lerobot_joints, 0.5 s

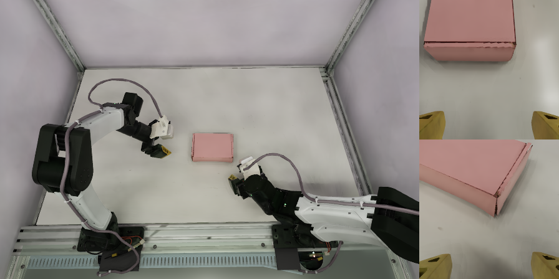R joints 61 63 9 14 30 19, 200 -117 53, 75 35 -56, 44 -90 4, 56. L joints -9 103 64 -45 45 80, 304 134 76, -5 -71 -70, -100 5 2, 60. Camera -112 -5 852, 49 -1 -87, -2 -100 0
{"right_j1.pos": 60.9, "right_j2.pos": 62.8, "right_j3.pos": 9.0, "right_j4.pos": 14.2, "right_j5.pos": 29.9, "right_j6.pos": 18.5, "right_grip.pos": 60, "left_j1.pos": -9.4, "left_j2.pos": 102.9, "left_j3.pos": 63.9, "left_j4.pos": -45.0, "left_j5.pos": 45.1, "left_j6.pos": 80.1, "left_grip.pos": 64}

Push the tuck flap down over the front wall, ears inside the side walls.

{"right_j1.pos": 59.0, "right_j2.pos": 58.1, "right_j3.pos": 7.9, "right_j4.pos": 12.6, "right_j5.pos": 27.7, "right_j6.pos": 17.6, "right_grip.pos": 61, "left_j1.pos": -7.9, "left_j2.pos": 102.6, "left_j3.pos": 63.1, "left_j4.pos": -44.5, "left_j5.pos": 49.1, "left_j6.pos": 81.7, "left_grip.pos": 64}
